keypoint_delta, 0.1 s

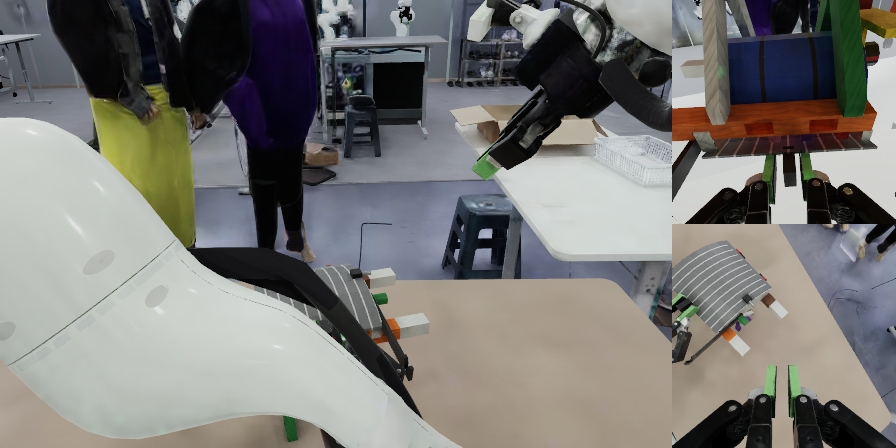R 167 185 530, -42 78 47, 51 -23 83, 13. L -18 374 481, -25 -25 93, -96 -1 -26, 23. Camera 567, -1 44 90, 100 2 0

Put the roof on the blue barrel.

R500500500498501496502499504 L501499498504500500495500498
